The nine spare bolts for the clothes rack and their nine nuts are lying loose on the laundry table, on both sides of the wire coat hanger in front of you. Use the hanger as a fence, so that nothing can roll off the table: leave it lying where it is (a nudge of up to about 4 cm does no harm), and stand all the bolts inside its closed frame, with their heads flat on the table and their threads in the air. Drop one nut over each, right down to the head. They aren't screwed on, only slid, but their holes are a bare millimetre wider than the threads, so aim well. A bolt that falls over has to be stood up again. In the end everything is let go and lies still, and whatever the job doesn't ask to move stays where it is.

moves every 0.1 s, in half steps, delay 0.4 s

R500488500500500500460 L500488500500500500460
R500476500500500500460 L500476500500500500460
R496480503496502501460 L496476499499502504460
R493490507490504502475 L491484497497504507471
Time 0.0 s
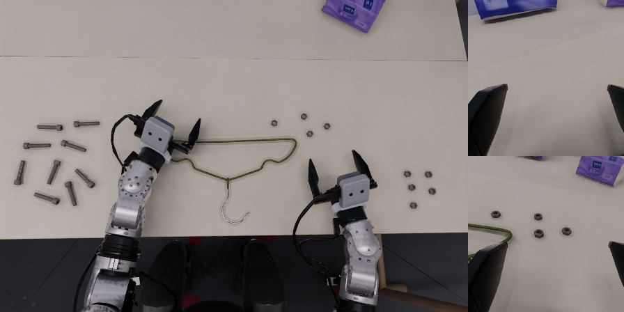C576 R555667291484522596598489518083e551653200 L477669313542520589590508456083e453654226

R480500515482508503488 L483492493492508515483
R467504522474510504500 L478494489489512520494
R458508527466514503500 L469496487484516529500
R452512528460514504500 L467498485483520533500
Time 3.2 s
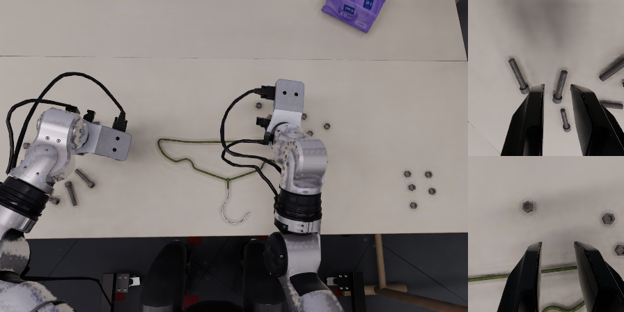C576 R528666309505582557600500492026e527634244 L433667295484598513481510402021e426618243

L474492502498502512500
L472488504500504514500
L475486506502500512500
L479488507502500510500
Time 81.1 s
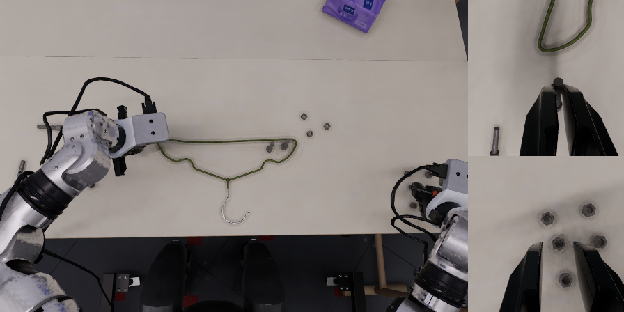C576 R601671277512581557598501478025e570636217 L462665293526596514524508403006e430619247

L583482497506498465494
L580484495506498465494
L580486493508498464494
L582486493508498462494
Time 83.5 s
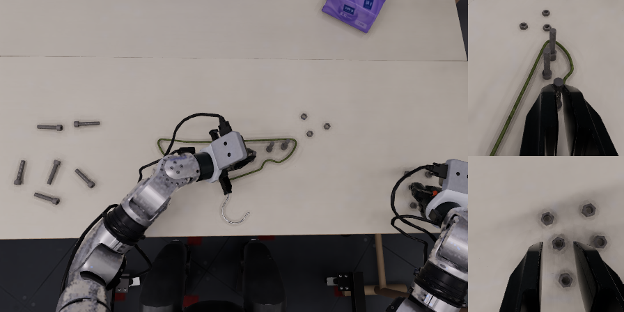C576 R601671277512581557598501478025e570636217 L515667290583548530535499406006e450646240

L511492490499502494494
L511492490499502494494
L511492490499502494494
L511492490499502494494
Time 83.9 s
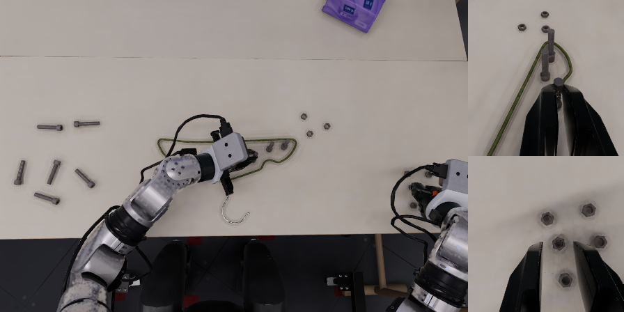C576 R601671277512581557598501478025e570636217 L515667290583547530535499406006e450646240

L511492492
L509492494
L506492497
L504494497
L504494497
L504494497
L504494497
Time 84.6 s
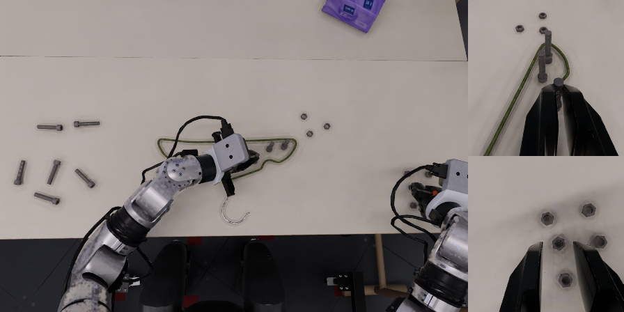C576 R601671277512581557598501478025e570636217 L516667289584546530534498406006e450647239

L504494497
L504494497
L504494497
L502496500
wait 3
L506506501
L509512503
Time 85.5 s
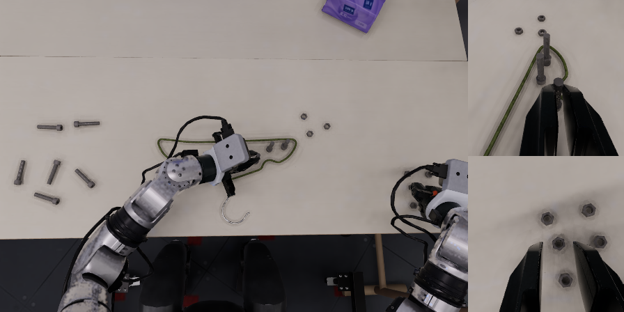C576 R601671277512581557598501478025e570636217 L516666289584545530534498406006e450647239

L509518505
L507516505
L505514503
L502512502
L500512502
L500512500
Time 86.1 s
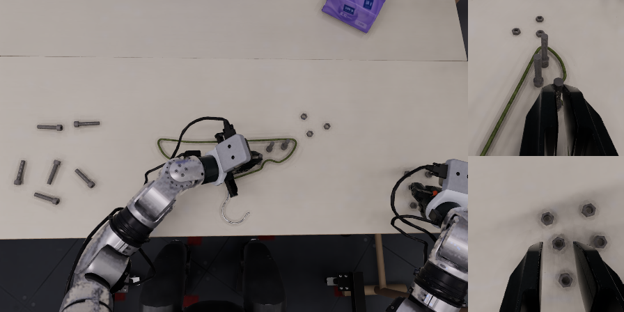C576 R601671277512581557598501478025e570636217 L518668289585544529534496406006e451647239

L500512500
L500508498
L500506498
L500506498
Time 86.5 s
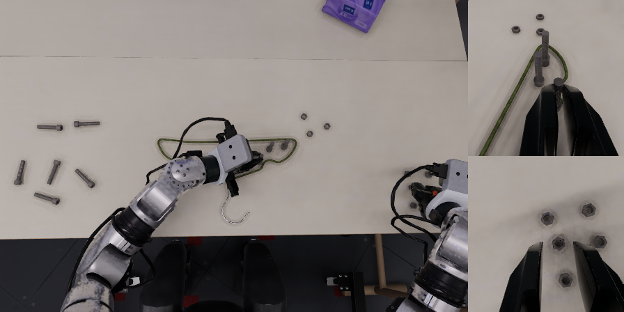C576 R601671277512581557598501478025e570636217 L518669289585544529534497406006e452647239

L500504498
L500504498
L500506498
L500506498
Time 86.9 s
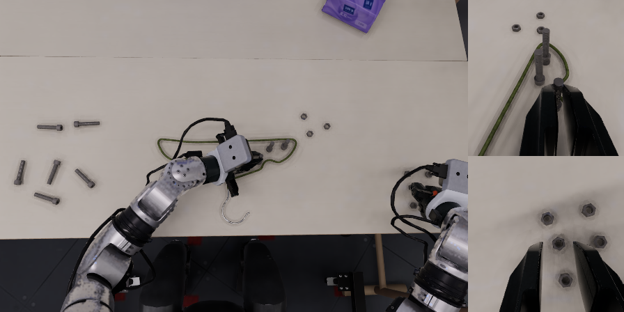C576 R601671277512581557598501478025e570636217 L518670289585544529534497406006e452647239

L500506498
L500506498
L500506498
L500504498
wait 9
L498502500500500502516
L498502500500500502516
L500500502500500500513
L501494504
L501494504
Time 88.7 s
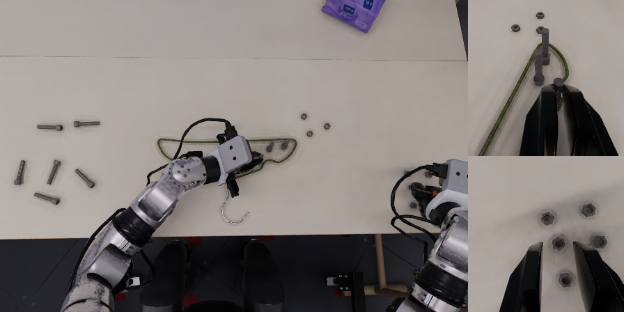C576 R601671277512581557598501478025e570636217 L518670289585544529534497406008e452647239

L501492504
L501492504
L501468504
L501442506
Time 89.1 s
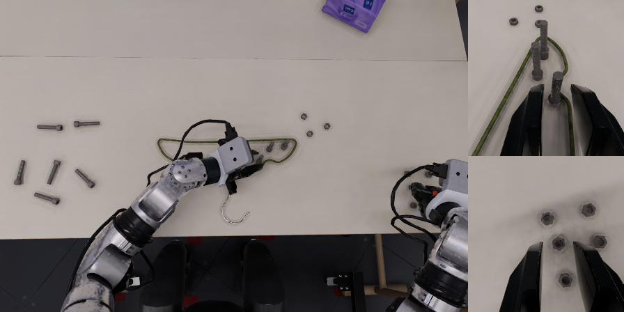C576 R601671277512581557598501478025e570636217 L518672289584546529534497406022e452647239

L495438507504500499500
L489444510504502501500
L472464513502502512500
L460472515503502516500
L446486515502504524500
L438494516502506526500
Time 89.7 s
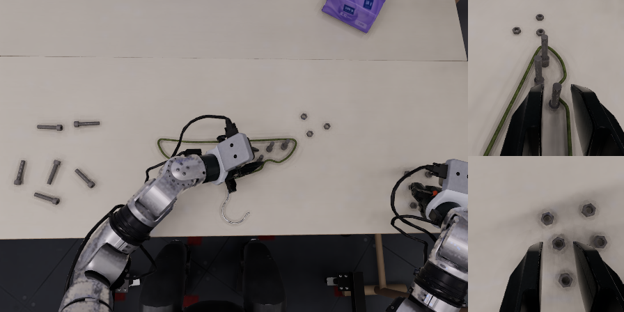C576 R601671277512581557598501478025e570636217 L517666289583548529534498406022e451646241

L434496519501506530500
L434498517501506530500
L432498519501504532500
L429500522501504532500
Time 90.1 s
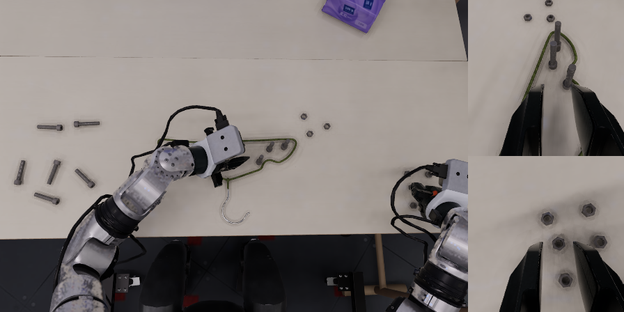C576 R601671277512581557598501478025e570636217 L509664291576558528533502405022e447641244

L427500524501504532500
L427500524501504532500
L427500524503504534500
L427498524503506534500
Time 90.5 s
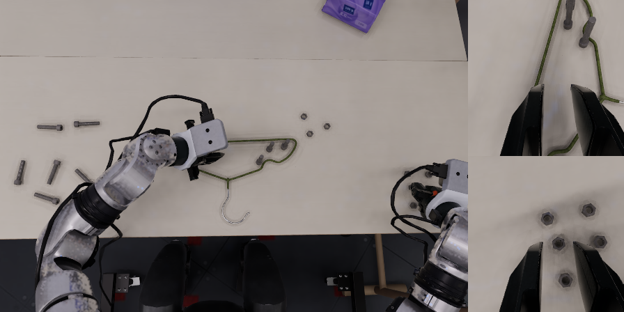C576 R601671277512581557598501478025e570636217 L497665293564573524528507404022e441634248

L425498524503506534500
L425498526503504532500
L425498526503504532500
L426496528503504534500
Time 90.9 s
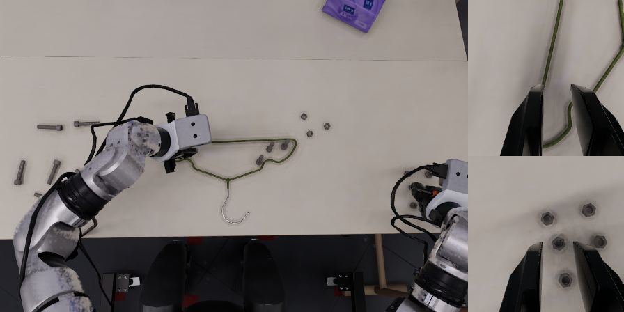C576 R601671277512581557598501478025e570636217 L484666295548585520522511403022e437627250

L424496529503504534500
L421496527503504534500
L419496527503504534500
L421496527504506536500
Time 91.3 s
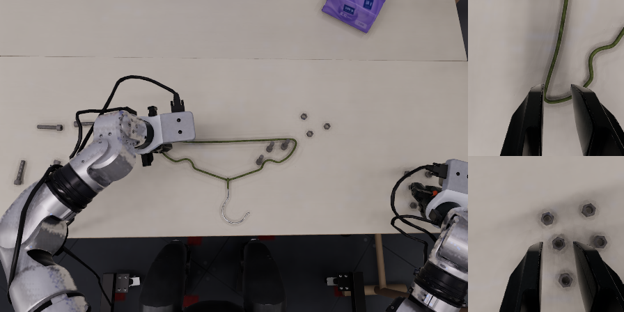C576 R601671277512581557598501478025e570636217 L472667298530594518516514402022e435622251

L419494527504506536500
L419494527504504536500
L417494528506504536500
L419494527505504534500
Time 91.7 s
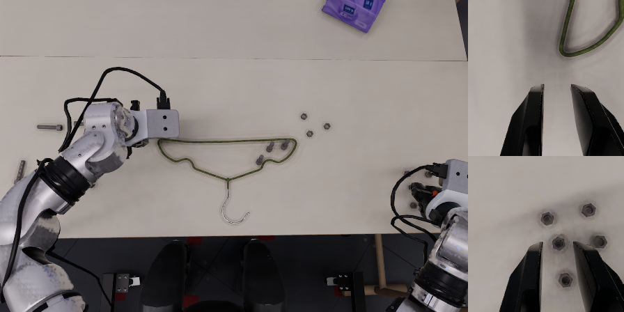C576 R601671277512581557598501478025e570636217 L459669300510598517509516402022e435618252

L445490523503504522500
L449488522503502520500
L453488520503502520500
L453490520503502522500
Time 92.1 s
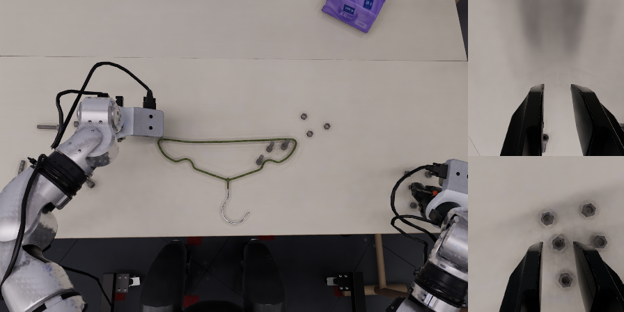C576 R601671277512581557598501478025e570636217 L447670303490598517502517402022e435616253

L464488518505502515500
L470488517504500512500
L472488517506500509500
L470488517506500509500
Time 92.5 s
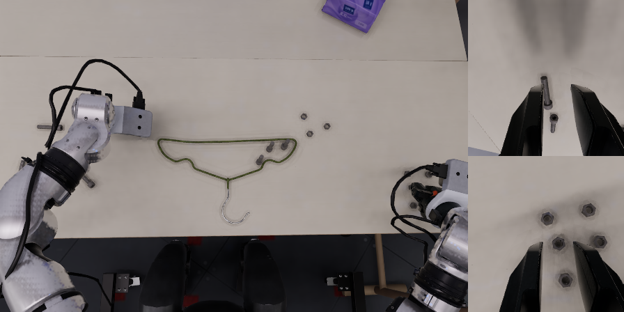C576 R601671277512581557598501478025e570636217 L439671305478596517497517401022e436616253

L474488516506500509500
L476488514504500510500
L478490514503500508500
L478490514503500508500
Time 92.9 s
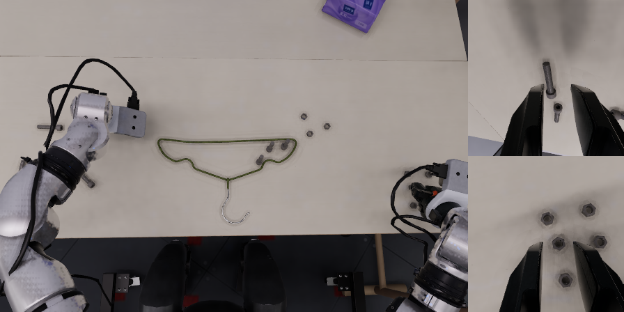C576 R601671277512581557598501478025e570636217 L435671306471594517494516402022e436616254

L482490513505500505500
L488488512
L492486511
L491486509
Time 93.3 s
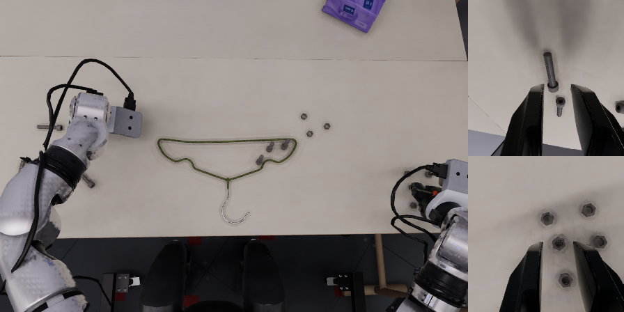C576 R601671277512581557598501478025e570636217 L432672306466593517493516402022e437617254

L491486509
L491486509
L491486509
L491488509
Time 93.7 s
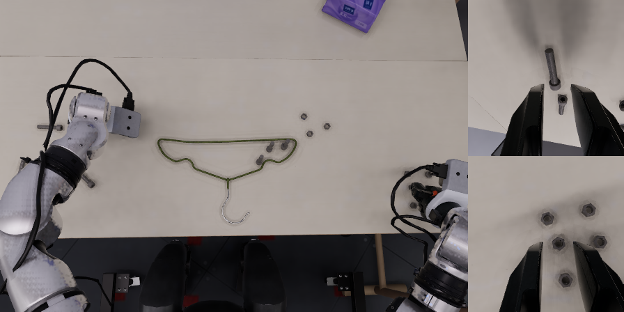C576 R601671277512581557598501478025e570636217 L431672307465592518492516402022e437617254

L493490509
L497492507
L499492506
L501492506
L501494506
L499494504
